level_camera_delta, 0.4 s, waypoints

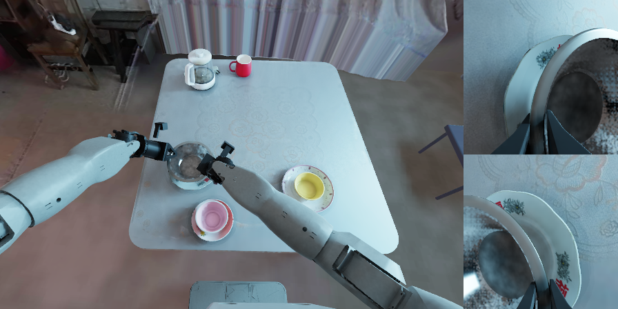R -67 774 385, -24 86 46, 82 43 -38, 12. L -212 778 447, 54 80 27, 82 -42 -39, 13. Base. Head 0 60. Camera 866, 2 87 50, 100 -2 0

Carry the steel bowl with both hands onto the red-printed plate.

R503505501500501500488 L502505500500500500487 B500500500
